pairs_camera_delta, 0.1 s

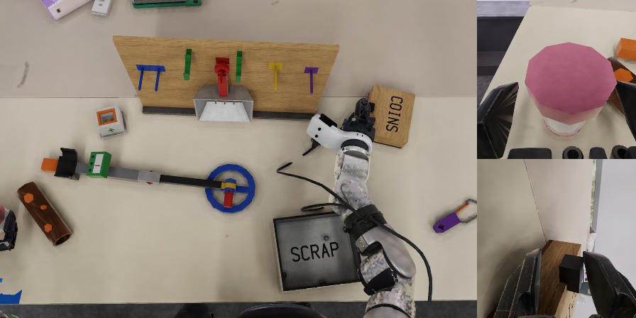R 239 -101 996, 23 -74 63, 16 -61 -78, 34. L -449 108 904, -12 -76 64, 99 -14 3, 77. Camera 959, 0 -29 -96

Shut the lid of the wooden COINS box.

R: position x=+4 y=+1 z=+1 rotation rx=-0.6 ry=+0.9 rz=+0.4 grip=+1 | L: position x=-2 y=-5 z=-5 rotation rx=+0.9 ry=-0.5 rz=+0.7 grip=+1
